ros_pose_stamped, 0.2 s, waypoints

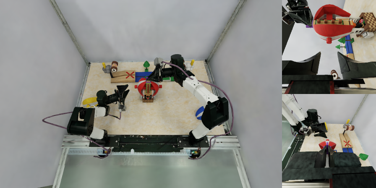R 337 -5 298, 2 99 -16, 100 -1 2, 5. L 324 140 196, 37 -93 0, 0 0 -100, 62. Camera -156 12 972, 49 4 -87, 1 -100 -4
right_pose: {position: {x: 0.3365, y: -0.0054, z: 0.2983}, orientation: {x: -0.537, y: -0.541, z: -0.467, w: 0.448}}
right_gripper: {position: 0.0053}
left_pose: {position: {x: 0.3244, y: 0.1396, z: 0.1964}, orientation: {x: -0.132, y: 0.694, z: -0.696, w: 0.131}}
left_gripper: {position: 0.0616}

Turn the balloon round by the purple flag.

right_pose: {position: {x: 0.3429, y: -0.0043, z: 0.2956}, orientation: {x: -0.582, y: -0.498, z: -0.492, w: 0.415}}
right_gripper: {position: 0.0000}
left_pose: {position: {x: 0.3244, y: 0.1396, z: 0.1964}, orientation: {x: -0.132, y: 0.693, z: -0.696, w: 0.132}}
left_gripper: {position: 0.0620}
